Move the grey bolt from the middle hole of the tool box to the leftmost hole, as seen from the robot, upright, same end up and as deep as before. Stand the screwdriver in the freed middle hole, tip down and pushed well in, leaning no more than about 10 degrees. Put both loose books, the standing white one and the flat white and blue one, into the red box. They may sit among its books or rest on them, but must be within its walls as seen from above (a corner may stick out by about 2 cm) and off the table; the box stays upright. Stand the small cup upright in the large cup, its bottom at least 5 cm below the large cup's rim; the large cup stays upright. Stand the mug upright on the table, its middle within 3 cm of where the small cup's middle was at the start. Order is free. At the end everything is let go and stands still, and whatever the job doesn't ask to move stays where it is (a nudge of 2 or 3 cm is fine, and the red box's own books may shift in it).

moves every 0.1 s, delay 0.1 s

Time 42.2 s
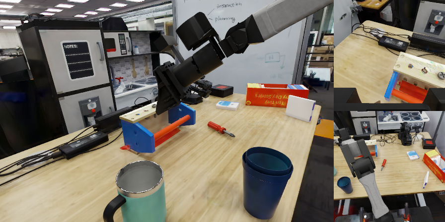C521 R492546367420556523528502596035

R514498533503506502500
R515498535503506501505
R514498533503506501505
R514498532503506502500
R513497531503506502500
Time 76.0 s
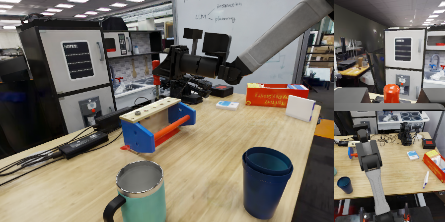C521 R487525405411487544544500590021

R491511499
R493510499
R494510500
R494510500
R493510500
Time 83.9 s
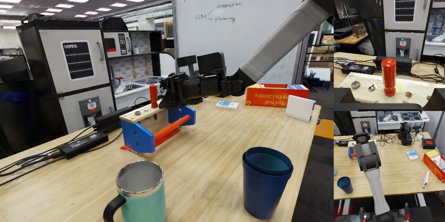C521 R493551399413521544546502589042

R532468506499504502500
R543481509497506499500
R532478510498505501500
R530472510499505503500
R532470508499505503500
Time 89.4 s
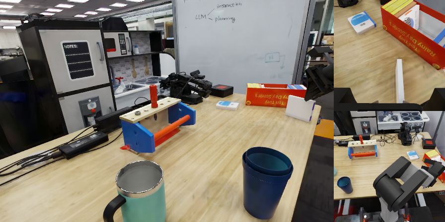C521 R636561419469570564591502541042

R511484514504501499500
R508484514505500499500
R506484513505500500500
R503484512505500500500
R503483512505500500500
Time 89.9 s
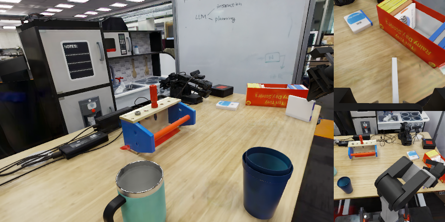C521 R638561420470571564591502541042

R503483512505500500500
R503483512505500500500
R502485510504500500500
R501490506
R500494502
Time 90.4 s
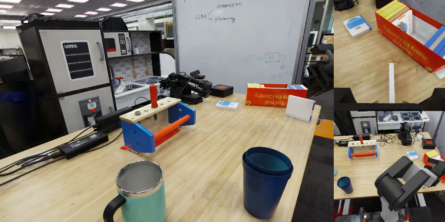C521 R639559422470569566591500541042

R500496501
R500496500
R500496501
R501496501
R501496501
R500496501
R500498501
hold
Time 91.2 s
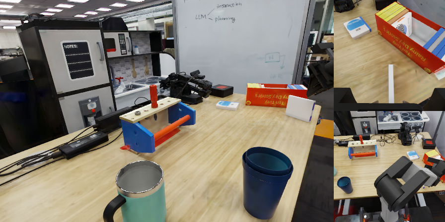C521 R639558423470568567591500541042

hold
hold
R497509505
R495517511
R494525513
R493533509496500500500
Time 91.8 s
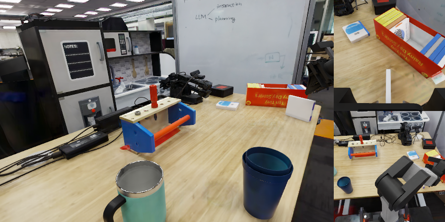C521 R639557426471566569591498541042

R492532506495500500500
R494525505496500500500
R496521505497501500500
R496519505497502500500
R496519504497501500500
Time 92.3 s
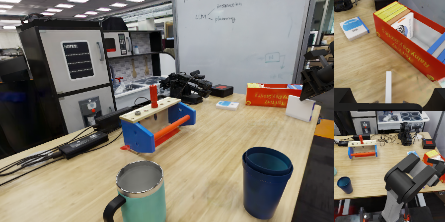C521 R637564429469566568591498542042

R495520503496502500500
R496520503496502500500
R496520503496502500500
R497518502497502500500
R498516500497502500500
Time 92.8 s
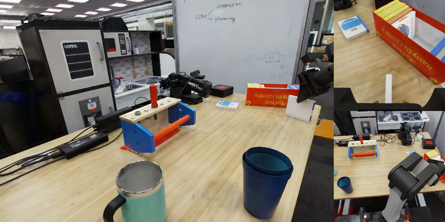C521 R637567431469567568590498543042

R497514498497502500500
R497514498496502500500
R498514497496502500500
R498514497496502500500
R499512497497502500500
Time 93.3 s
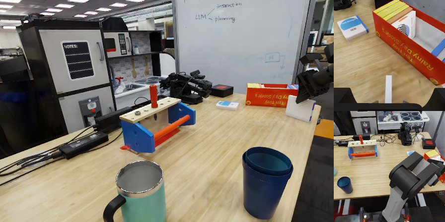C521 R636568431469567568590499543042

R499507498
R500504498
R500503498
R500503498
R499503498
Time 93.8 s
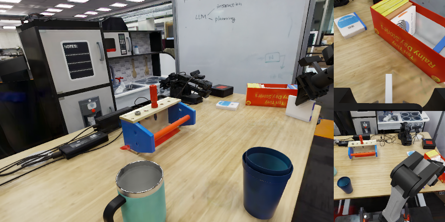C521 R636570431470568567591499541042

R499502498
R499502497
R500502497
R500502497
R500502497
R500502497
R500502498
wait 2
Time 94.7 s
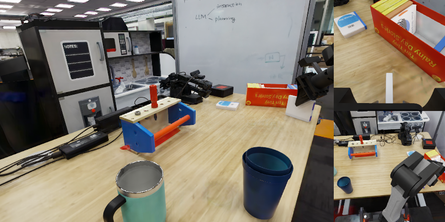C521 R636570431470568567591499541042

hold
R500500499499500500460
R500500499499500500460
R500500500500500500473
R500500500500500500491
R500500500500500500492
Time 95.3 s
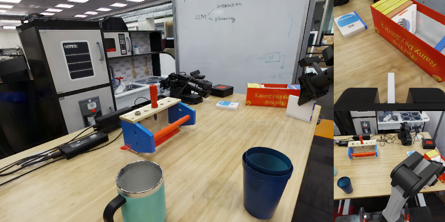C521 R636570431470568567591499541009

R500500500500500500492
R501480510506500500492
R502460520511500499492
R502448519511500499492
R502437520511500499492
R502445518510500499492
R501460514508500500492
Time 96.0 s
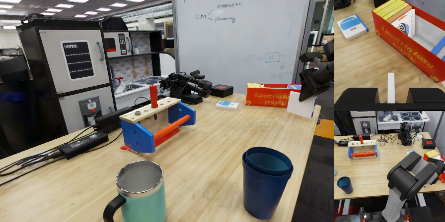C521 R636566431470569566591500541009

R501476507504500500492
R500483504502500500492
R501482506503500500492
R501481506503500500492
R500482506503500500492
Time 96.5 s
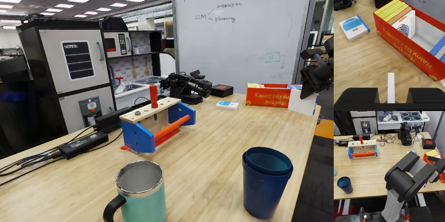C521 R636563429470570564591501541009

R501480509505500500492
R501478512506500500492
R501478512506500500492
R501478512507500500492
R501477513507500500492
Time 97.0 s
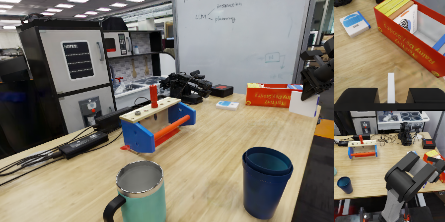C521 R636564428470572562591503541009

R501477513507500500492
R501477513507500500492
R501481510506500500492
R500490505
R500498501
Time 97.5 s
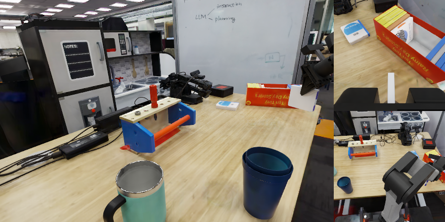C521 R636559431470569566591500541009

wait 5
R499502500
hold
R499502499
R500502499
R501489506
R501477513
R502462528500502500492
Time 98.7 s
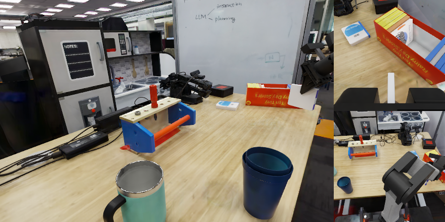C521 R636557431470569566591500541009

R503454539501503500492
R504464543501504499492
R504480540499504499492
R503495533496504499492
R503503534495505499492
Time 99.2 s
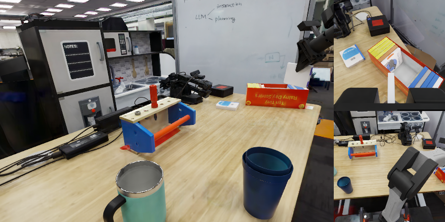C521 R637538448471565570592499539009

R504503538496505498492
R504504539497505498492
R504507539497505498492
R504510535496505499492
R503513531496505499492
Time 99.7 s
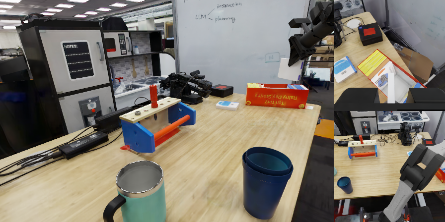C521 R638534464473566570594500535009

R503515525496504498492
R502514517497503498492
R501514514497503498492
R501514512496503498492
R501515512496502498492
